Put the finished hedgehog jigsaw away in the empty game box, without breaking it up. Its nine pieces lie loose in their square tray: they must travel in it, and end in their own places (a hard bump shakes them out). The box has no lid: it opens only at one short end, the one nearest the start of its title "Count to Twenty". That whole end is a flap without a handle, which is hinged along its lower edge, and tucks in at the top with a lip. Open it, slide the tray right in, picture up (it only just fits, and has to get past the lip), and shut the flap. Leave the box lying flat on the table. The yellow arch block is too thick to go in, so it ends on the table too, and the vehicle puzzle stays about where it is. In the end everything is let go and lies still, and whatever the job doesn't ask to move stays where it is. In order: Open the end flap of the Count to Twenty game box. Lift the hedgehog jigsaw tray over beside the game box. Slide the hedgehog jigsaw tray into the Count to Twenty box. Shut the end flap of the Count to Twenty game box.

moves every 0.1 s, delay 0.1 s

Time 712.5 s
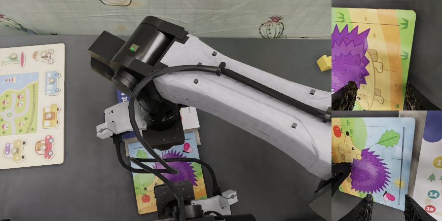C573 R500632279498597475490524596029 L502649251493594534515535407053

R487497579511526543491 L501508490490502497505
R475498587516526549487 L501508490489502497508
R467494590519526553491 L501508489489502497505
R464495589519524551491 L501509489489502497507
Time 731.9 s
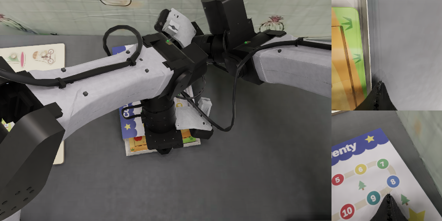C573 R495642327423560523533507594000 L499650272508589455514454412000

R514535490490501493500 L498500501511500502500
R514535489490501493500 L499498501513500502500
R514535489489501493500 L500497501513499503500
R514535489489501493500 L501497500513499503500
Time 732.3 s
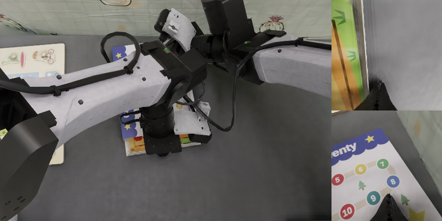C573 R495642327423560523533507594000 L498651271507592461514461409000

R514535489490501493500 L502497497512499502500
R514535489490501493500 L502497495511499502500
R514535489490501493500 L502497497509499502500
R514535489490501493500 L501499501510499502500
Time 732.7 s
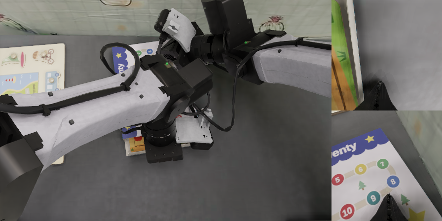C573 R495642327423560523533507594000 L498651270505595468514468406000

R514535489490501493500 L500500503512499503500
R514535489490501493500 L500500503511499503500
R514534489490501493500 L500500503508499503500
R514534489490501493500 L500500503506499502500
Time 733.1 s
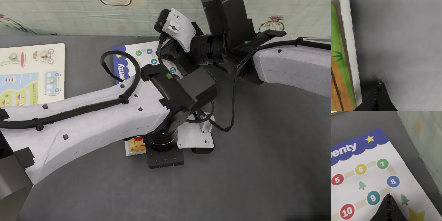C573 R495642327423560523533507594000 L498651269504597475515475404000

R514535489490501493500 L500500503505499501500
R514535489490501493500 L500499503505500501500
R514535489490501493500 L500499503504500501500
R514534489490501493500 L500499503504500501500
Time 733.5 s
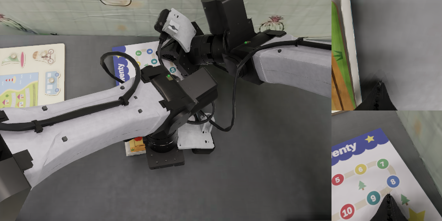C573 R495642327423560523533507594000 L498651269504597476516475404000

R514535489489501493500 L500499503504500501500
R514535489489501493500 L498500511506500502500
R514535489490501493500 L496501520507500503500
R514535489490501493500 L495501524507500503500
R514535489490501493500 L495500527508501503500
R514534489490501493500 L495499527507501503500
R514535489490501493500 L496498523506501503500
R514535489489501493500 L498492521505501502500
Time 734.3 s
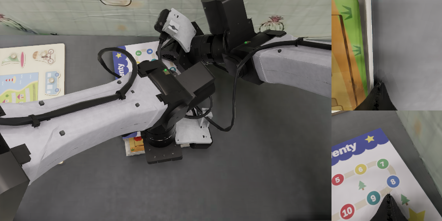C573 R495642327423560523533507594000 L497651272503598478516478404000

R514535489490501493500 L498486523505500501500
R514535489490501493500 L498482526506499501500
R514535489490501493500 L498480526506499501500
R514535489489501493500 L499485523506499501500
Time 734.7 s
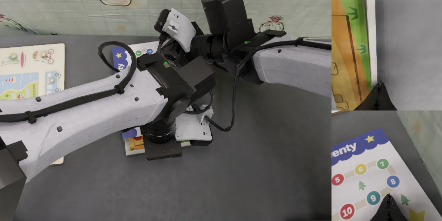C573 R495642327423560523533507594000 L497648274502597477515477404000

R514535489490501493500 L499489521506499501500
R514534489490501493500 L502494510513499501500
R514535489490501493500 L505495500520499501500
R514534490490501493500 L505496490527498502500
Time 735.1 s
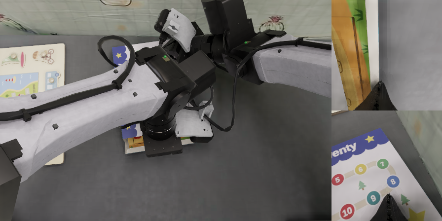C573 R495642327423560523533507594000 L497647274502598479515479403000

R514535489490501493500 L507493484531498502500
R514534489490501493500 L509498493525496501500
R514535489489501493500 L508506505519495500500
R514535489490501493500 L505509514513494499500
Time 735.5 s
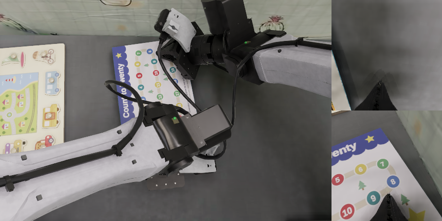C573 R495642327423560523533507594000 L498650265497600501511501401000

R514534489490501493500 L502509514510495500500
R514535489490501493500 L504502520507496499500
R514535489489501493500 L505497528506497499500
R514535489490501493500 L503496531505498499500
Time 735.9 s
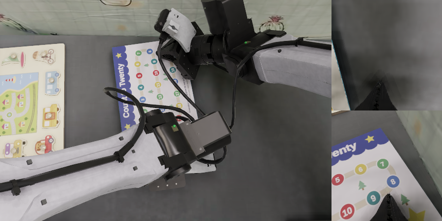C573 R495642327423560523533507594000 L497651267497600504514504401000

R514534489490501493500 L502496533505498500500
R514535489490501493500 L500493528504500501500
R514535489489501493500 L499490524503501502500
R514535489490501493500 L499487523503502501500
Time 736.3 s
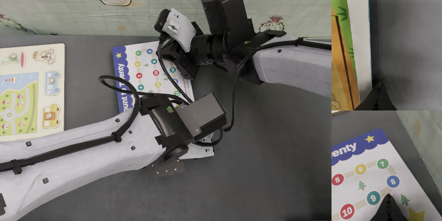C573 R495642327423560523533507594000 L497651273498600504516504401000

R514534489490501493500 L498484525504501501500
R514535489490501493500 L498485528504500501500
R514535489489501493500 L497487530506499502500
R514535489490501493500 L497489531507499502500
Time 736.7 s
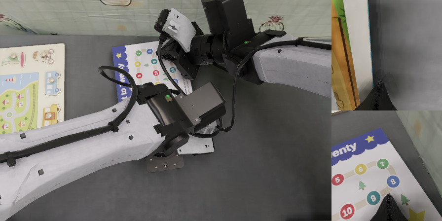C573 R495642327423560523533507594000 L497648275499600500515501401000

R514534489490501493500 L497493528507499502500
R514535489490501493500 L497495528507499502500
R514535489490501493500 L499495528508499501500
R514534489490501493500 L501495527508499501500
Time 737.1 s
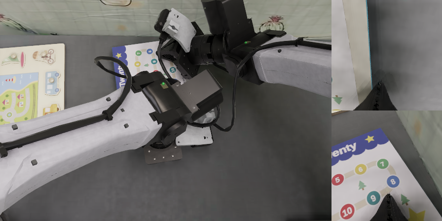C573 R495642327423560523533507594000 L496647278499600502515502401000

R514535489489501493500 L502495523507499500500
R514535489489501493500 L503495520507499500500
R514535489490501493500 L503495518506500500500
R514534489490501493500 L503495517506500501500
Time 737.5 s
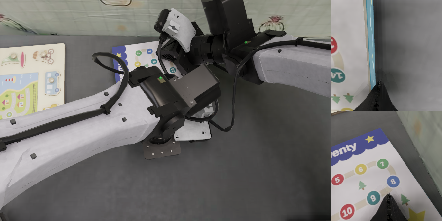C573 R495642327423560523533507594000 L495647280499600503516503401000

R514535489490501493500 L502495516506500501500
R514535489490501493500 L503495516506499501500
R514535489490501493500 L503495516506499500500
R514535489489501493500 L503495516506499500500
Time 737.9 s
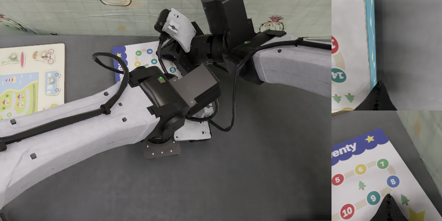C573 R495642327423560523533507594000 L495647280498600503515503401000

R514534489490501493500 L504496516506499500500
R514535489490501493500 L503495516505499500500
R514535489490501493500 L503495516505499500500
R514535489489501493500 L503495516505499500500
R514535489489501493500 L503495516505499500500
R514534490490501493500 L504495515505500500500
R514535489490501493500 L504495516505499500500
R514535489490501493500 L504495516506499500500
R514535489490501493500 L504495516506499500500
R514535489490501493500 L504495516506499500500
R514535489490501493500 L503495515505499500500
R514534489490501493500 L503495515505499500500
R514535489489501493500 L503496515505499500500
R514535489490501493500 L503496515505499500500
R514535489490501493500 L503496515505499500500
R514535489490501493500 L503496515505499500500
R514534489490501493500 L503495515505499500500
R514535489489501493500 L503496514505499500500
R514535489490501493500 L503496514506499499500
R514535489490501493500 L503496514506499499500
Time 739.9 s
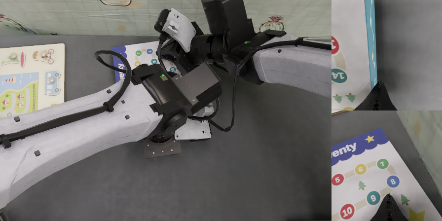C573 R495642327423560523533507594000 L495647280497600502515503401000

R514534489490501493500 L503496514506499499500
R512525492491500495500 L504497507499499498500
R510515495493500497500 L506498500492499498500
R508505499496499499500 L507498492486499496500
R505495502498498501500 L509499485482499495500
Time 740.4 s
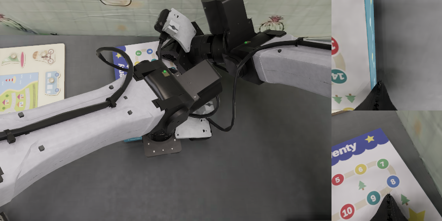C573 R495642327423560523533507594000 L496647280497600496516497401000

R510482503499498500500 L502489472486499495500
R514469504501498499500 L496479460490499497500
R521456503501499496500 L486468454497500500500
R525444503503499495500 L477457451503500502500
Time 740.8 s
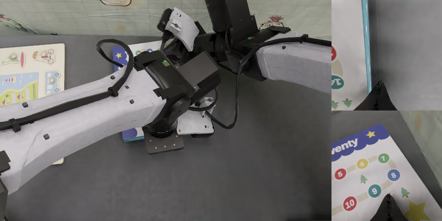C573 R498642326425563519533511594000 L497645278500600491517491402000

R522436506506499497500 L475456453505500503500
R518432509509498498500 L473462460506498504500
R511446508508498500500 L476477470503497505500
R506460507507498501500 L480487476500497505500
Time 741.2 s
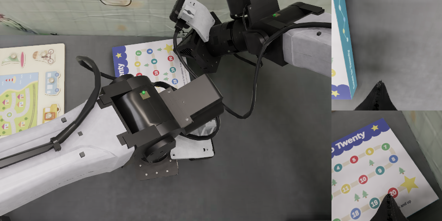C573 R505632324430569516534513593000 L495632268504600500515499401000

R503471505506498502500 L485492481498498504500
R500471508508498503500 L487494483498499503500
R498468512510498504500 L488495483498500503500
R497466515511499505500 L489495484498500502500
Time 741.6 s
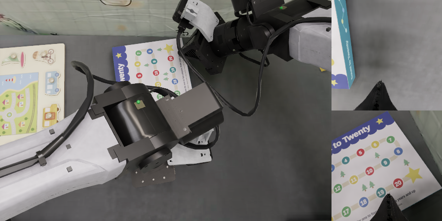C573 R507632321432573512534517593000 L493631267502600502516502401000

R496466516512499505500 L489494484497500502500
R496465517512499506500 L489495484497500502500
R496465517513499506500 L489495484497500502500
R495464517513499506500 L489495484497500502500
R496464517512499506500 L489495484497500502500
R496464517512499506500 L489494485497500502500
R495464517512498506500 L489495485497500502500
R495464517513499506500 L490494485497500501500
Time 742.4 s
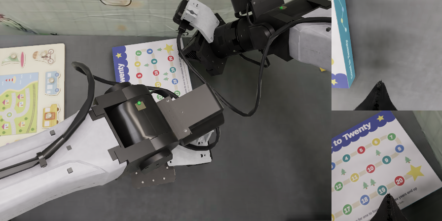C573 R507633321433573511534517592000 L493631267501600502516502401000

R495464518513499506500 L490494485497500501500
R495464518513499506500 L490495485497500501500
R495464518513499506500 L490495485497500501500
R495464518513499506500 L490495485497500501500
R495464518513499506500 L490494485497500501500
R495464517513498506500 L490495485497500501500
R495466516512499506500 L491496486497500502500
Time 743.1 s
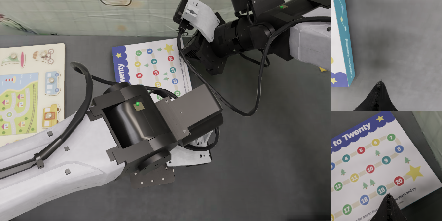C573 R507631322432572513534515593000 L492630267502600502516502401000

R496473513510499505500 L491498487497500502500
R496481510507499504500 L492499487497500502500
R496485509506499504500 L492499488498500502500
R496485509506499504500 L492499488498500502500
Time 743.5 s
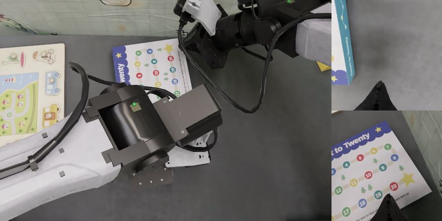C573 R507627323431571515533512593000 L492630266501600502516502401000

R497485509506499504500 L492499488497500502500
R497485509506499504500 L492499488497500502500
R497485509506499504500 L492499488497500502500
R496485509506499504500 L492499488497500502500
R496485508506499504500 L492499488497500502500
R496486507505499504500 L493499488498500502500
R496487507505499503500 L493499488
R496487506505499503500 L493499489
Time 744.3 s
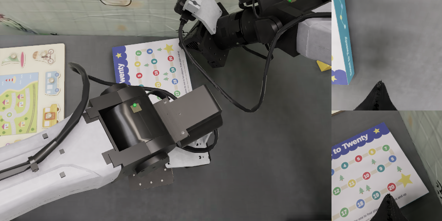C573 R507627324431571516533511594000 L492630266501600502516502401000

R496487506505499503500 L492499489497500502500
R496488506504499503500 L492499489497500502500
R496488506504499503500 L492499489497500502500
R496488506504499503520 L492499488497500502520
R497489505504499503520 L491500487497500502520
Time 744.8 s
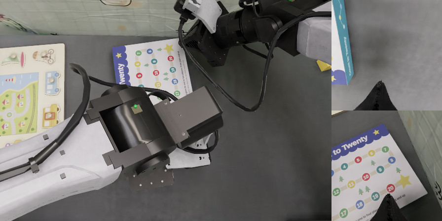C573 R507626324431570516533511594009 L492630266501600502516502401005

R497490504504499503531 L492500488497500502534
R497491504503499503521 L493499489498500501521
R497491504503499503511 L495499491498500501511
R497491503503499503500 L495499491
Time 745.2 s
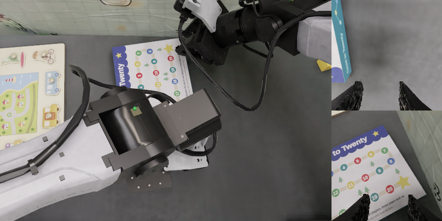C573 R507626325431570517533510594040 L491630265500600501516501401039

R497491503503499503500 L496499492
R497491503503499503500 L496499492
R497491503503499503520 L495499491498500501520
R497491503503499503520 L495499491498500501520
R498492502502499502511 L495499492498500501511
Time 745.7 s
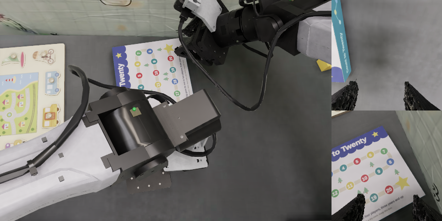C573 R507626325430569518533509594059 L491630265500600501516501401059

R498493501 L495499492
R498495500 L496499492
R498497500 L496499492
R499498499500500501521 L495499492498500501520
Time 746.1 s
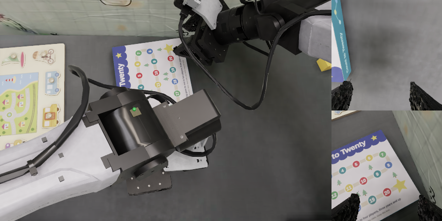C573 R506624326430569518533508594060 L491630265500600501516501401059

R499498499500500501521 L496499492498500501520
R499498499500500501511 L495499492498500501511
L496499492
L496499492
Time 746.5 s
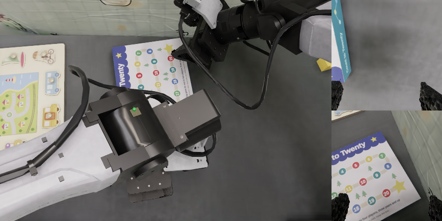C573 R506624326429568519533508594080 L491630265500600501516501401079

R499501498 L496499492
R500502498 L496499492
R500502498 L496499492
R500502498 L496499492
R500502498 L497499494
R500502498 L498499496
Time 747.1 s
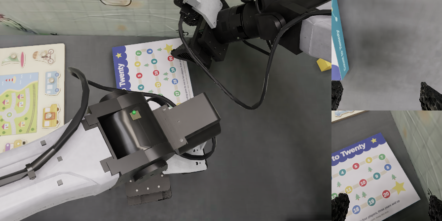C573 R506623326429568519532507594080 L490630263499600501516501401079

R500502498 L499500497
R500502498 L499500497
R500502498 L500500498
R500502498 L500500498
R500502498 L500500498
R500502498 L500500498
R500502498 L500500498
R500502498 L500500498
R500502498 L500500498
R500502499 L500500498
R501503499 L500500498
R501503499
R500503499
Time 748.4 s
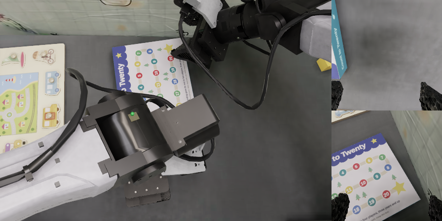C573 R506623326429568519532508594080 L490630263499600500516500401079

R500502499
R500502499
R500502499
R500502499
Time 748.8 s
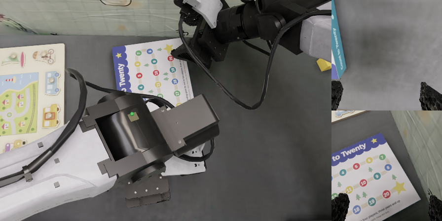C573 R506623326429568519532508594080 L490630263499600499516500401079

R501502499
R501502499
R500502499
R500502499
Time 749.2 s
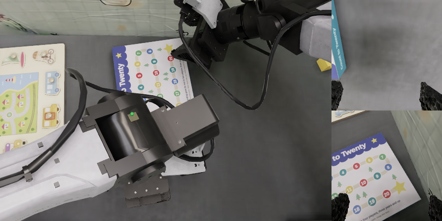C573 R506623326429568519532508594080 L490630263499600499516500401079

R500502499
R501502500
hold
hold
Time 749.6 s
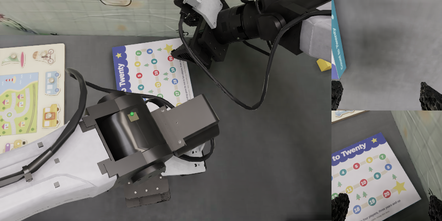C573 R506623326429568519533508594080 L490630263499600499516500401079

done
